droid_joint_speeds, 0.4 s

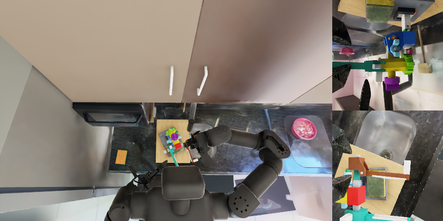R joints -87 -52 83 -132 16 -33 86, 318 -100 269, 20 6 -98, -38 93 -2, 41. L joints 58 24 2 -134 87 29 -20, 210 44 188, 65 -75 -9, 2 -10 100, 37. Camera 77 58 1347, 39 -1 -92, 0 -100 1

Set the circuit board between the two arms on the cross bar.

[-0.14, -0.01, 0.13, -0.01, -0.01, 0.03, -0.08, 0.57, 0.33, -0.11, 0.26, -0.18, -0.63, -0.35, 0.30, 0.33]
